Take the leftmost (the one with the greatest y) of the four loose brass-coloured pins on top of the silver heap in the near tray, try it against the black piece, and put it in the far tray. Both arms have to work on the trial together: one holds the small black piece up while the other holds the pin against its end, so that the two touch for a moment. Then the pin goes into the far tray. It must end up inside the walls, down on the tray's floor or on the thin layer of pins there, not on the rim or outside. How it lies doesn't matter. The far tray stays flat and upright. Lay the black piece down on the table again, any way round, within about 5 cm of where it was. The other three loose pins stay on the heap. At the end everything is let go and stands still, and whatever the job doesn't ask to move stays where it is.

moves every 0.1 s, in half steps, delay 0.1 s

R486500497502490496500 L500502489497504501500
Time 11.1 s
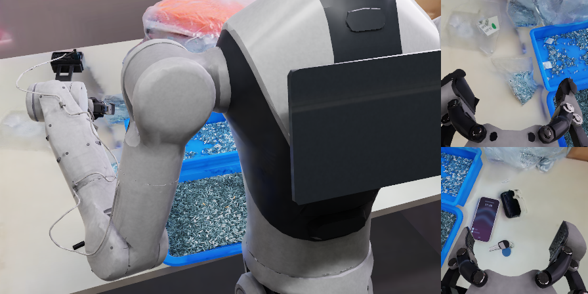C536 R588680559453559566582500558121e642654441 L419673524496559581600498506120e461667409

R473500493504480495500 L499504476495510502500
R458500492507470492500 L494506461492514503500
R450502490508466490500 L493510454491516505500
R446502489508464490500 L492512451491516507488
R445502486509462489500 L492514449489518506488e463472453
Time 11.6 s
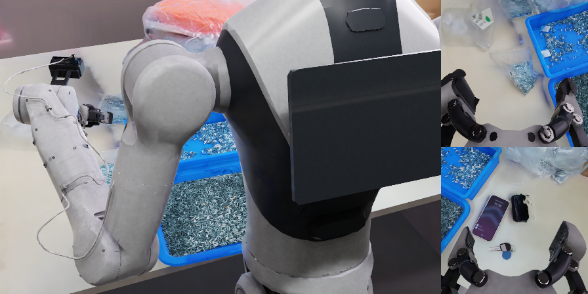C536 R578679556443559557566492575121e645652447 L420674517504563578600500494118e458665404

R447502487509462489488 L492514451490518504483e458466449
R445502486509462489488 L490518451489518506489
R447504487509462489485 L492522451489518506484
R446504485508462490491 L494522452490516504489
R448504485508462490487 L494522452490516504484e462454450
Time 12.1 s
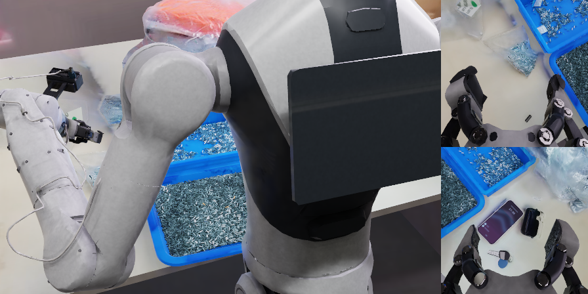C536 R564680552432561539535481591105e650650459 L419678505514569571597504477094e450658394

R448504485509462489491 L494522452490518504489e458446450
R448504485509462489487 L494528450487520506484
R446504485509462489491 L495530455487518506489
R448504483509462489486e504470579 L496528457490516504484
R448504483510462491491e500468580 L496526457490518504489e470450468
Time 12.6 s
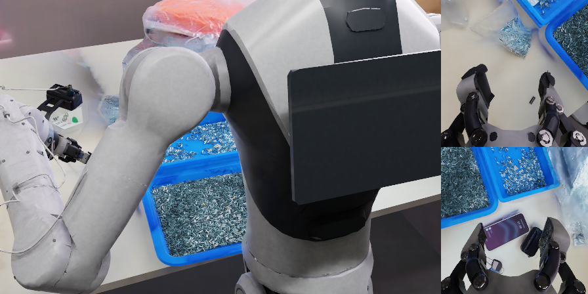C536 R549682546427566519500472596085e651647475 L419684494522576561592505461070e443648385

R453508483511462489487 L495528459490518504484e463442468
R451508482509462489491 L495536455487518506489
R447504483508462490486e466504564 L498538456488518504484
R447502483510462491491e463500565 L497534460490518504490e451416478
R452506480511462489487 L498538458487520506491e447410487
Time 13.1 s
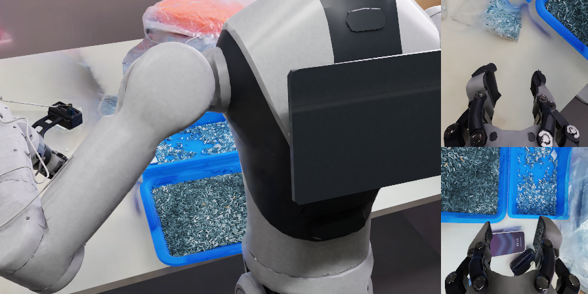C536 R537684540431572499465467587065e645645493 L418691485528581552584505446046e436637380

R448506479510462491491 L498544456485520505500
R451508478511462489487 L499544459488518504500
R456510480512462487491 L499542461488518504500e466444510
R456510480509462489487 L499540461488518504500e467448517
R456510480511462489491 L498542462488520504500
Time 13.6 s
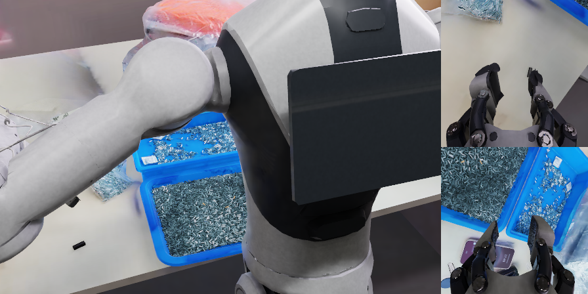C536 R523687531442579481432466565044e635634513 L418701475532587537572503431040e425620381

R457512478512462487486 L499544465488518504500
R457512474512460487491e427432568 L499542470490518504500
R458514476511460489487 L498534478492516503500e469456533
R460514477511462489491 L499526480492512503500e465446540
R461516473512462487487 L496516483492508503500
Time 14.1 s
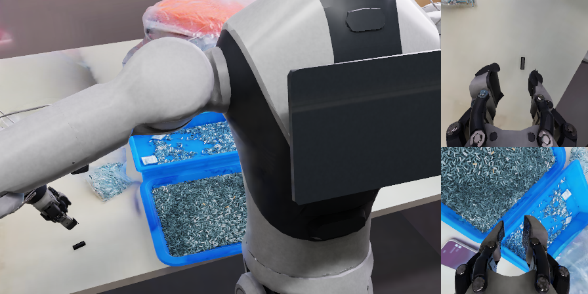C536 R512691523458586470412469535024e617621528 L417710469533591526562500421040e420613386

R460518471512462487491e405446533 L501510487
R463518470511462489495
R464520470511462489500 Le486468518
R464520466509462489500e398460506 Le484462524
R464522466509462489500e392454500 L500502496
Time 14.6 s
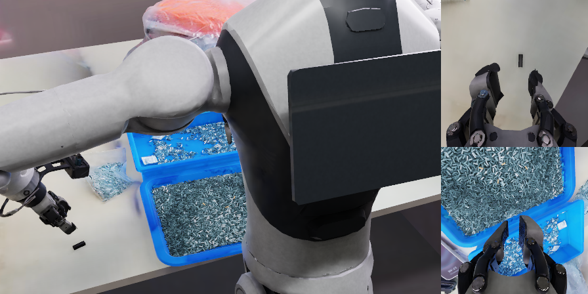C536 R504696515475591466403475503016e596612534 L417711468534591524561499421040e417607390

R466522471512460487500
R469524470512460487500
R467522465511462489500
R469524464511462489500e393462461 Le492478514
R470524462510462491500e392462452 Le492480514
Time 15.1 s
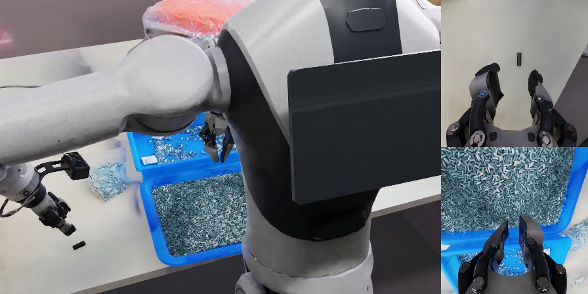C536 R496702505496595468406485468016e571605530 L418712467534591524561498421040e416605391

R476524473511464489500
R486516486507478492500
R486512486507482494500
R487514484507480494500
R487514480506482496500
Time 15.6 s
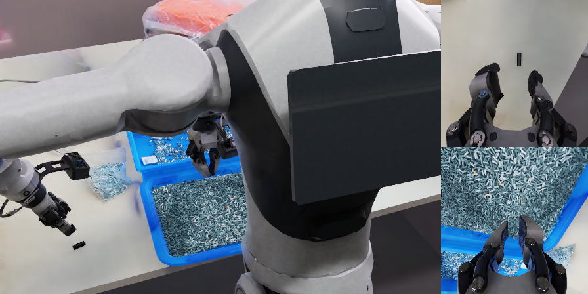C536 R492706498510596475416494445016e553600521 L418712467534591524561498421040e415603392

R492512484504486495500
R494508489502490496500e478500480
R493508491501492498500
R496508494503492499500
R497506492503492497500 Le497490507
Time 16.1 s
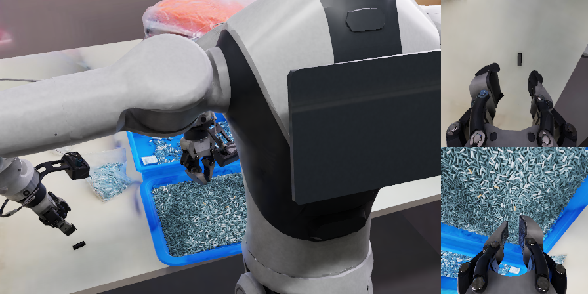C536 R490708495515597479423498437016e546601515 L418712467534591524561498421040e415603393

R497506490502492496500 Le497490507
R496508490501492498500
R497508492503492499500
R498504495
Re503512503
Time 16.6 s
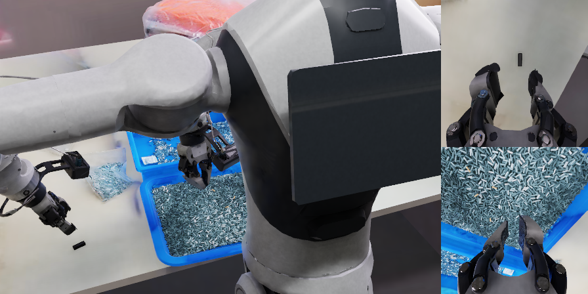C536 R489710493518597482427501432016e543602512 L418712467534591524561498421040e415602394

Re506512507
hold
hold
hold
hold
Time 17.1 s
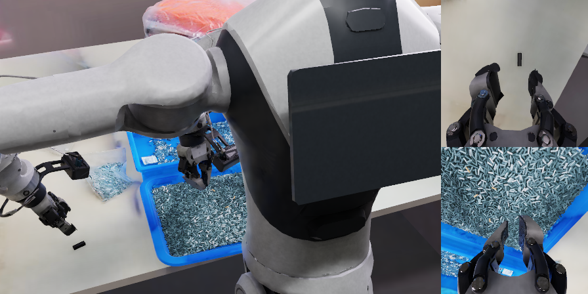C536 R489710493518597482427501431016e543603512 L418712467534591524561498421040e414602394

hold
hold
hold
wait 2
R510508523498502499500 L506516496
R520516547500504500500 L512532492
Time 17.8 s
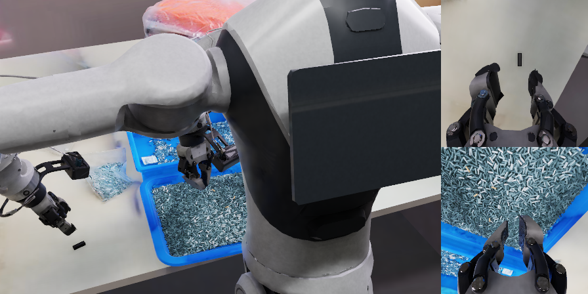C536 R489710493518597482427500431016e544603513 L418712468534591525561499421040e414601395

R516512541 L510526487
R512514529500504500500 L507524488496502500493
R513518527 L505526493500502500493
R516522535e517524516 L505530487498502499495
R508512518e513522512 L503520486
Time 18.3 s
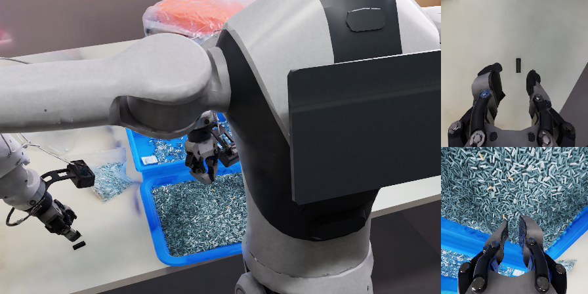C536 R493714502517597482426501433016e547605516 L420718467534591525560500420034e411598403

R502514505498504499500 L502516490
R503518503 L500516494
R505518509 L500516494
R504514506 L500514494
R502512505 L499510497
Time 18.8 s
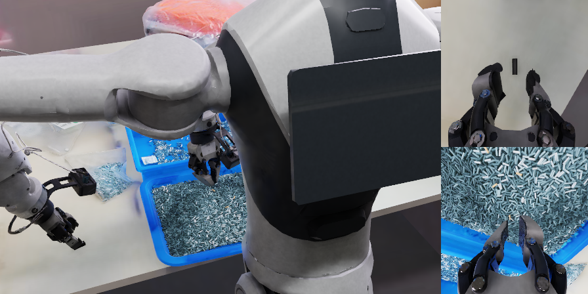C536 R494718505518597481425501434016e548610517 L420722466534591524560499420034e410596409

R502512505500502500500 L499508497
R502512505e509518506 L501508498
R502512505e509518506 L501510498
R500510500 L499508497e498494525
R501504498 L499504497e499494519
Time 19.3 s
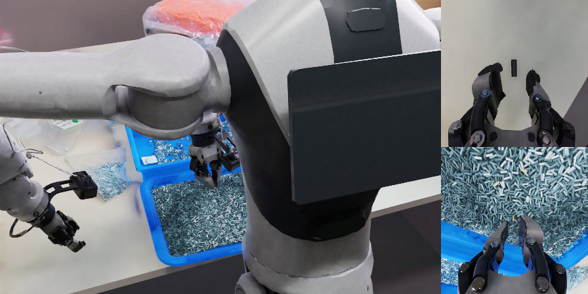C536 R495720506517597481424501435016e549613517 L420724466534591524561499420034e410597413

L497502497
hold
hold
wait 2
R499502502 L499504497
R499506502 L500508500
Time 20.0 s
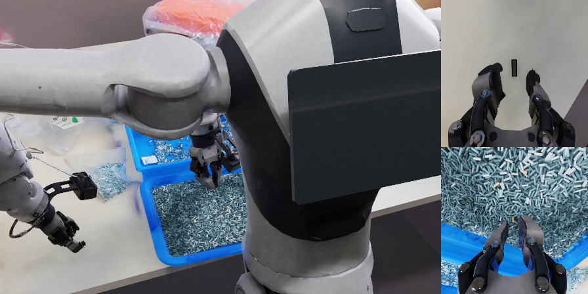C536 R495721506517597481424501435016e549613517 L420724466534591524560498420034e410596415

R499508502500498500500 L500510500
R501508498 L499510502
R501506498 L500508500
R501506498 L502506501e499494523
R501506498 Le499492523
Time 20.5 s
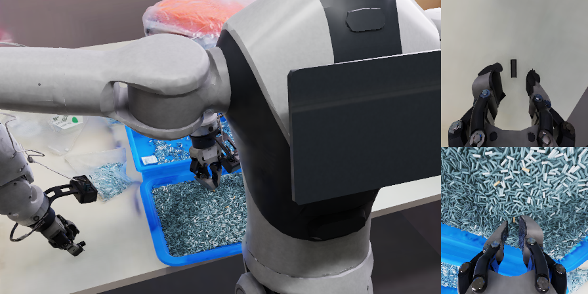C536 R495722507517597481424501435016e549614517 L420727466534591524561498420034e409596418

R499506497e506514502
R499506497e506516502
R500504496
R500500500 L500500500
hold
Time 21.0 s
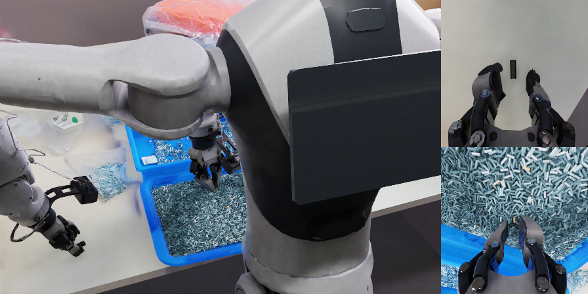C536 R495723507517597481424501434016e550616517 L420727466534591524560498420034e409596420

hold
hold
R503500497 L500500500500500500488
R505500493 L499498502500500500488
R505502493500500500493 L499498502500500500484
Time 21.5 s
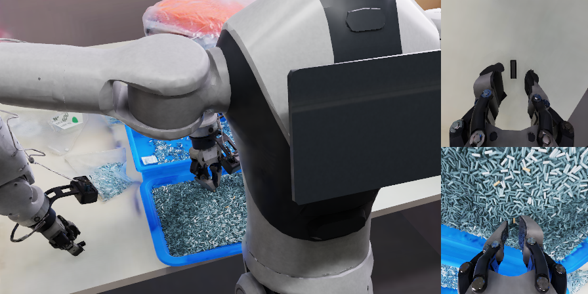C536 R495723507517597481425501434016e550616517 L420727466534591524560499420023e409596421

R502502496500500500493 L500500500500500500490
R501504498500500500494 L501500498500500500489
R501504498 L501500498498500499493e500494515
R501504498500500500494 L501500498498500499488e500494515
R502504496 L498500499499500502492
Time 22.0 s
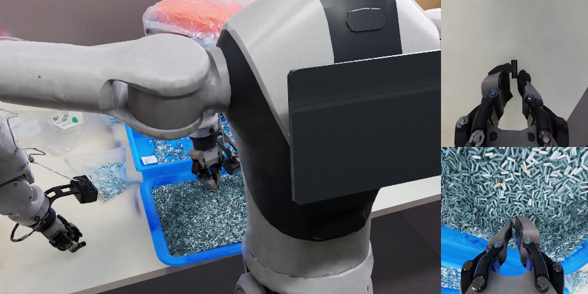C536 R495723507517597481424501435003e550616517 L420727466534591524560498420007e409595421

R502502496 L498500499501498503493
R500502496 L500500500500500500493
R500502496 L503500499500500500493
R502502496
R502502496
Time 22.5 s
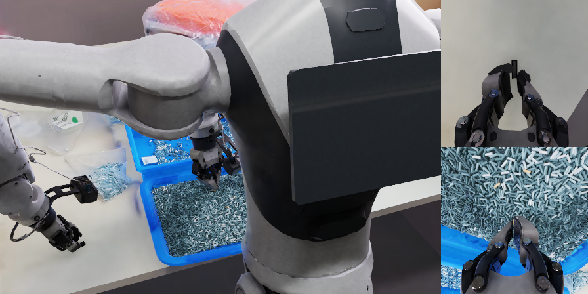C536 R495723507517597482424501435001e550616517 L420727466533591524560499420007e409595421

R500502496
R500502496
R502502496
R502502496
R502502496
R500502496
R500494496 L501482503
R499484497 L503462503499500497493
R496474498495512511500 L515444517499502491493
R494468504492524520500 L525436528500502485493
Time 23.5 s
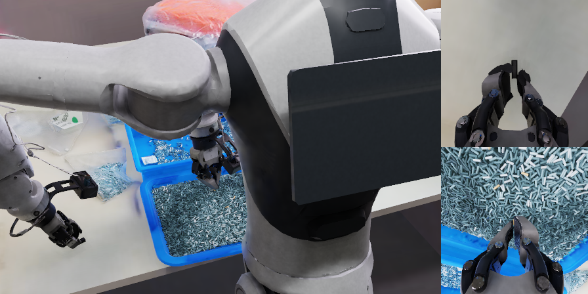C536 R495721506516597481424500436001e552615519 L421722466535591523561497421007e410593418

R498476504492518514500 L519454523502502490493
R496474500491518516500 L524462527502502490493
R490470498490524520500 L540460529498502484493
R497476503492518514500 L532466528501502487493
R493478497490516515500e538490518 L533472531500504489493
